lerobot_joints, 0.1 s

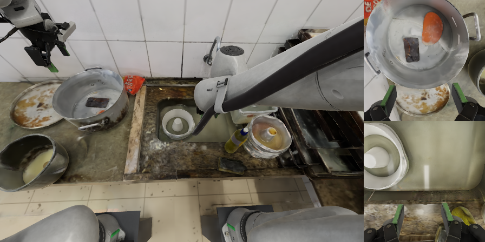R joints 9 0 4 -142 0 143 15, 456 -171 271, 0 0 -100, 1 -100 0, 64. L joints 28 5 -15 -104 2 109 110, 570 420 471, 0 1 -100, -100 9 0, 90. Camera 73 1 864, 51 -6 -86, -4 -100 5
{"right_j1.pos": 9.4, "right_j2.pos": 0.4, "right_j3.pos": 4.1, "right_j4.pos": -142.5, "right_j5.pos": 0.1, "right_j6.pos": 142.8, "right_j7.pos": 15.2, "right_grip.pos": 71, "left_j1.pos": 27.8, "left_j2.pos": 5.2, "left_j3.pos": -14.8, "left_j4.pos": -104.2, "left_j5.pos": 1.8, "left_j6.pos": 109.4, "left_j7.pos": 109.7, "left_grip.pos": 99}

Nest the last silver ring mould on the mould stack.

{"right_j1.pos": 10.9, "right_j2.pos": 5.2, "right_j3.pos": 5.4, "right_j4.pos": -139.1, "right_j5.pos": -0.8, "right_j6.pos": 144.2, "right_j7.pos": 18.7, "right_grip.pos": 71, "left_j1.pos": 27.8, "left_j2.pos": 5.2, "left_j3.pos": -14.8, "left_j4.pos": -104.2, "left_j5.pos": 1.8, "left_j6.pos": 109.4, "left_j7.pos": 109.7, "left_grip.pos": 100}
